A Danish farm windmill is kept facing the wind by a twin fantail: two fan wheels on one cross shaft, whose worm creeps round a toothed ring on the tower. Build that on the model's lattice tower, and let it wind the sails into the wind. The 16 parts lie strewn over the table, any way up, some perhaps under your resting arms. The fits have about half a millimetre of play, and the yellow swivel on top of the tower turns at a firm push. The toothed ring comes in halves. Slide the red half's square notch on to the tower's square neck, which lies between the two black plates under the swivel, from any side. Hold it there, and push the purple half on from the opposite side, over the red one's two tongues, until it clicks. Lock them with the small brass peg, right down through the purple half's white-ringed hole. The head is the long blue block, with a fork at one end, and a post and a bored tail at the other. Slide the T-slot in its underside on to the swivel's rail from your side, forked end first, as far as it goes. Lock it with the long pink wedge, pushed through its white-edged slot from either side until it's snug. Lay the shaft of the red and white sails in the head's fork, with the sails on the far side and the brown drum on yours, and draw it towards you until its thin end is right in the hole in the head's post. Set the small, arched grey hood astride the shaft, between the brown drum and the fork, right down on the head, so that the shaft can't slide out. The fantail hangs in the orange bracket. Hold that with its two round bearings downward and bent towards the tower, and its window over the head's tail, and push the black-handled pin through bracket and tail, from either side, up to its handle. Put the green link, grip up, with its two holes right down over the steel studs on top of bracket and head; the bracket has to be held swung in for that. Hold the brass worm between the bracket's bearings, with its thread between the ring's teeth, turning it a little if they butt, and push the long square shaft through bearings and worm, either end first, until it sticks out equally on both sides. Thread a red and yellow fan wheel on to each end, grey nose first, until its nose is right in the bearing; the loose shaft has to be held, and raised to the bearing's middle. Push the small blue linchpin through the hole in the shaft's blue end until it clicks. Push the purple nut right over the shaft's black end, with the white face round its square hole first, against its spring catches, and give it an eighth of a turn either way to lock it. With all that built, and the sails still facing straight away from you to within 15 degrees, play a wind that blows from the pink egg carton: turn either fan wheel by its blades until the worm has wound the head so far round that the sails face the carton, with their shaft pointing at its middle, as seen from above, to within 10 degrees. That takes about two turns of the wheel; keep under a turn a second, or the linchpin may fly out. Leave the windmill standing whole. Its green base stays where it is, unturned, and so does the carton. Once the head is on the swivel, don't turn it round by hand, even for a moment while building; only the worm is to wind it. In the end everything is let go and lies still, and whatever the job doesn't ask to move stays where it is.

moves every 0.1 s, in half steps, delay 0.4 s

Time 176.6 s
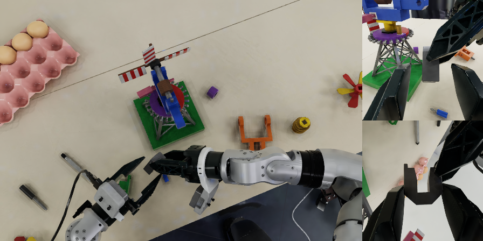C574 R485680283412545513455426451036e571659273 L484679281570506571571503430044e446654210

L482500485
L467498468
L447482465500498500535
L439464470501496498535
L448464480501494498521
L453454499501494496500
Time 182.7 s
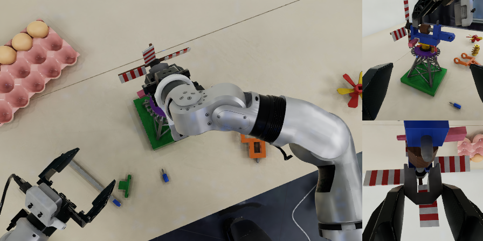C574 R487657320472571565408500461036e545627282 L462659278564506576577499436081e444636204

R499512497
R499512497
R500514500
R500518500
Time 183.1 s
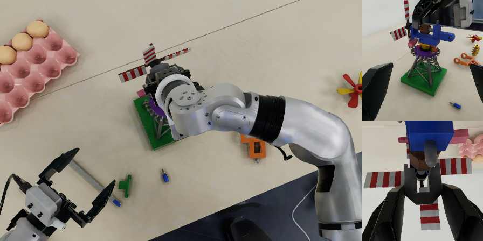C574 R488658320473571565408500462036e545628282 L462659278564506576577499436081e444636204

R500518500
R500518500
R498516499
R498514499
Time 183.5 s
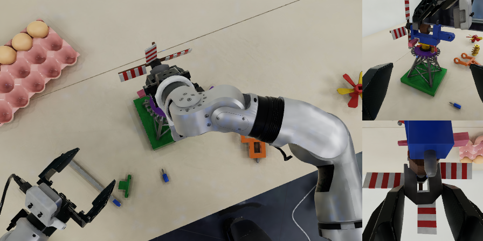C574 R487659320473571565408500461036e545629282 L462659278564506576577499436081e444636204

R500514500
R500516500
R500514500
R501512498
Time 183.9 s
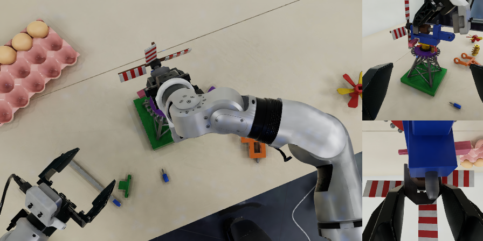C574 R488662320473571565408500462036e545630282 L462659278564506576577499436081e444636204

R501514498499500497490
R501516498497500497490
R501514496
R501514496
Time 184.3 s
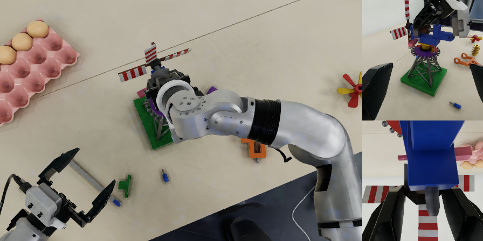C574 R488663320473571565408500461036e546631283 L462659278564506576577499436081e444636204

R501512496
R503512497
R503512497
R503512497
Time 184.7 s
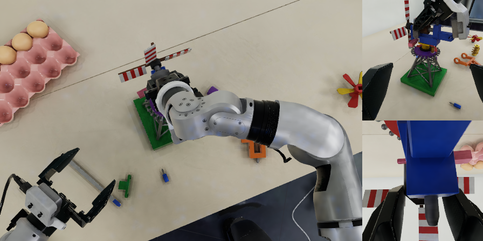C574 R487664320473571565408500462036e545631283 L462659278564506576577499436081e444636204

R503512497
R501512496
R503512497
R501506498
R500500500500500500490
R500500500500500500525
R498502499500500500525
R500502500500500500521
R498496499
R498494499
R499494502
R497494501
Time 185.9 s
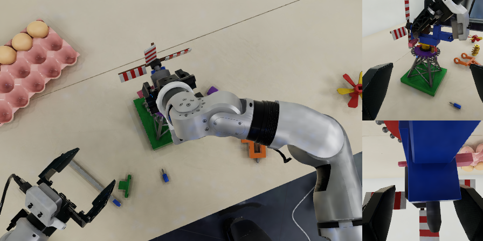C574 R488665320474571565408501462059e546632283 L462659278564506576577499436081e444636204

R506480485
R511462470
R522434453496500500500
R529414447491502501500
R551438462478508500500
R564472477468512499500
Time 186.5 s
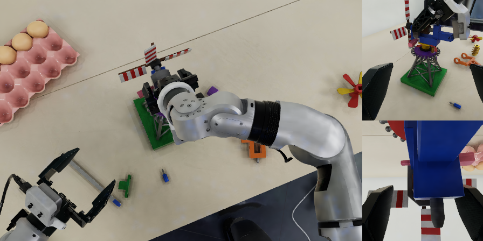C574 R489662319475571566407502463060e547630283 L462659278564506576577499436081e444636204

R567514487465514495500e547480494
R561538487469512497500e545488494
R554554487472512496500
R548564482474510496463
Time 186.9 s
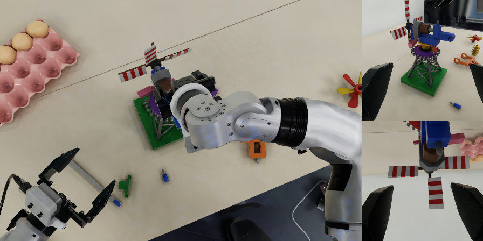C574 R498651314479576561405499468060e553625282 L462659278564506576577499436081e444636204

R546568481476510495463
R547566484478510496476
R542566480480508497494e531508492
R542568480482508497500e529508492
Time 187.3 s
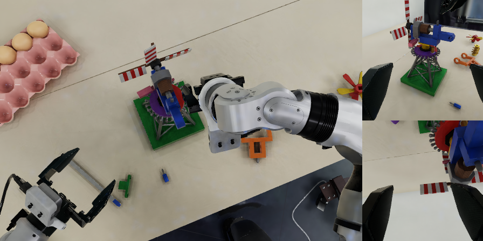C574 R508656313485584551403497476053e561624281 L462659278564506576577499436081e444636204

R543572478482508495500
R539574476482508495500
R539572476482508495500
R538570478485508494500
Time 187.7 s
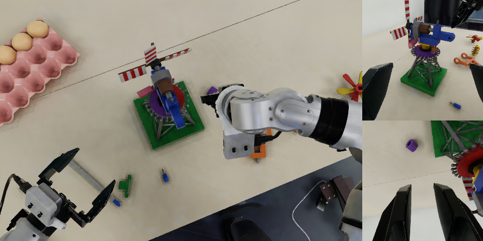C574 R517667310490590542401497483023e567627280 L462659278564506576577499436081e444636204

R532566478489508496500
R525558480491506496500
R522548483493504497500
R518540486494504498500
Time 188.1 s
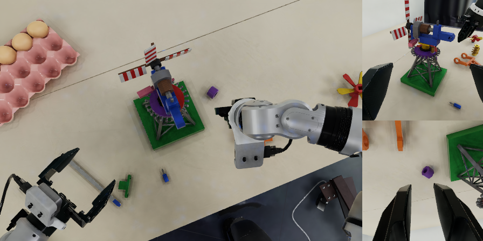C574 R525682306496595532401499490023e572630279 L462659278564506576577499436081e444636204

R516534487494504498500
R510524491
R507520494
R506522496
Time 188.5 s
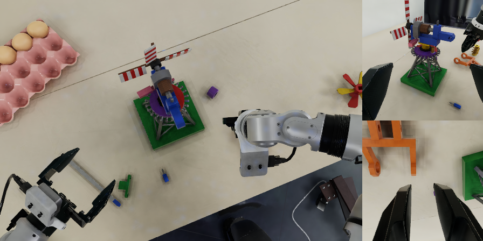C574 R529690303498596528400500493023e573633278 L462659278564506576577499436081e444636204

R505524498
R503522497
R504522500
R505522498
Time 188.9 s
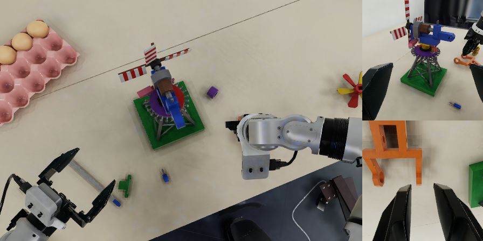C574 R531693302499596527400501494023e574635278 L462659278564506576577499436081e444636204

R503518497
R503512497
R503508497
R503506497
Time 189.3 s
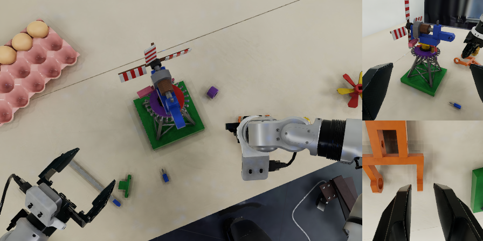C574 R531696302499596527400501494023e574636278 L462659278564506576577499436081e444636204

R502506494
R502506494
R502506494
R501504496
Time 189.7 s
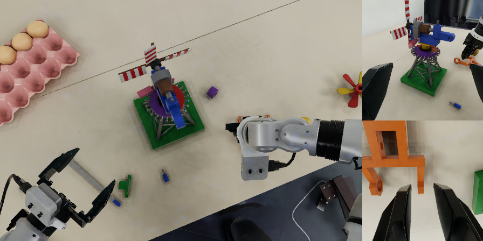C574 R531697303499596527400500494023e574637278 L462659278564506576577499436081e444636204

hold
hold
hold
R499512504497500501500
R498522506
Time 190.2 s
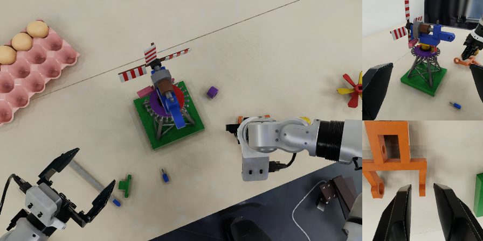C574 R531698302499597526400501494023e574637278 L462659278564506576577499436081e444636204

R499526508
R502516507
R502514507
R502514507
R502516507
R502512507
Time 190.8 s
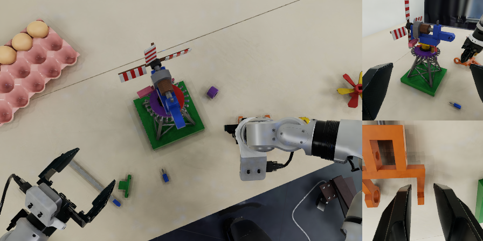C574 R531701303499597524400500494023e573639279 L462659278564506576577499436081e444636204

R502510505
R502510505
R501508503
R501504503
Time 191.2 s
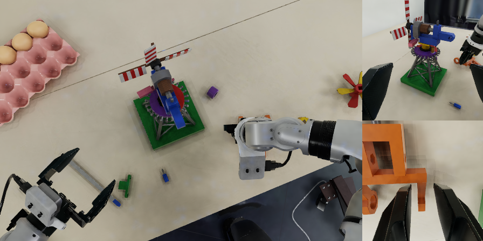C574 R531704303499597524400500494023e572640279 L462659278564506576577499436081e444636204

R501500503500500500478
R501500503500500500478
R502500501500500500491
R500498500500500500494
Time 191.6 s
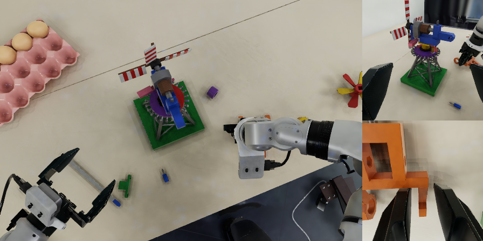C574 R531706304499597525400500494023e571641279 L462659278564506576577499436081e444636204

R500498500500500500494
R502500501500500500494
hold
hold
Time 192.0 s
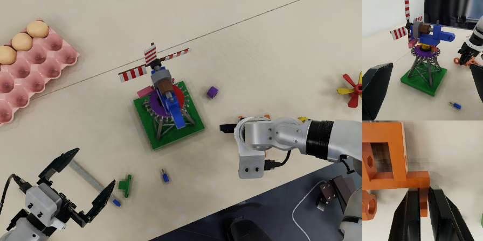C574 R531706304499597524400500494008e572641279 L462659278564506576577499436081e443636204

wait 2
R500474500 L493504497499508515500
R500448500 L482508495497516529500
R491440496497510514494 L475514493496520539500
R483448489492518527494 L471516491496520539500
R481464488491524535494 L472520489494522538500
R476474489490526537494 L471522491494522538500
R474482490492526538494 L471524491494520538500
R475482493492526538493 L469526490496520539500
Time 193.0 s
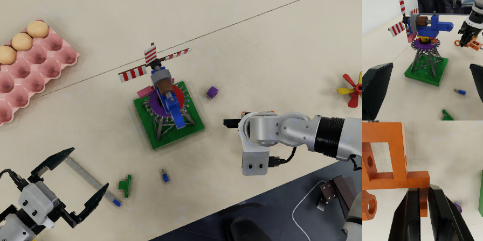C574 R532698305497597525400497498008e574637278 L459660277569517570570511429081e443636206

R477484493492526538493 L469526490495520541460
R477482493492526538493 L469526492495522541460
R477482493492528538493 L469526490495522541460
R479482494492528538493 L469528490496520539477
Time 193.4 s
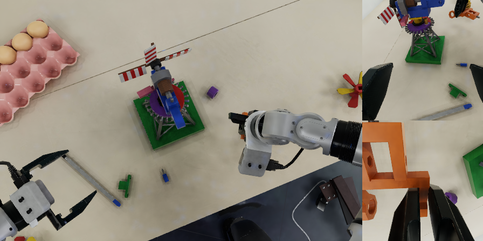C574 R529695303479595521405475517008e579636275 L454664275572538558553524419081e443637209

R479482494491528540493 L470530489496520539490
R479482494492526538493 L469530490494522538500
R477482493492526538493 L469528490493522540500
R479482494492526538493 L468530490493522540500
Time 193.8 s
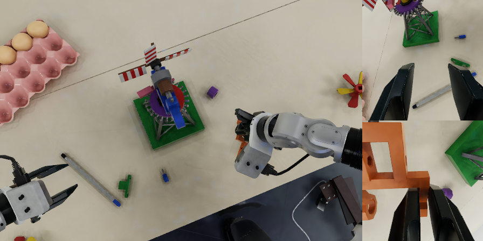C574 R527693302465591521414459532008e583636272 L449667274568553550537533413031e443638213

R481482495492528538493 L468532488493522540500
R481482495492528538493 L469532490495522541500
R479482494492526538493 L469530490495522541500
R481482495492526538493e512516485 L471530491493522540500
